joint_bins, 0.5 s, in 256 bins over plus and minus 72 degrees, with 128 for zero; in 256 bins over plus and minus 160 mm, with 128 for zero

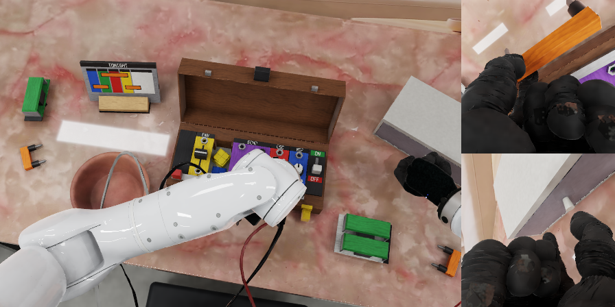R joints -39 -19 -5 -82 -105 12 -20, 477 -374 68, 51 -27 -82, -49 -87 -2, 31, tips 10 -124 199, 6 -169 199, 8 -122 129, 21 -120 123, 31 -118 111. L joints 56 -84 -26 -93 68 31 -79, 319 -84 96, -51 -21 -83, 85 5 -53, 10, tips 0 130 184, -5 157 187, -1 122 126, 9 123 120, 18 125 101. Camera 85 -24 957, 38 6 -93, 15 -99 0

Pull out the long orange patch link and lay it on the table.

128 128 128 128 128 128 128 79 128 128 128 128 128 128 128 128 128 128 128 128 128 128 128 136 128 128 142 106 121 140 0 128 128 128 128 128 128 128 128 128 128 128 128 128 128 128
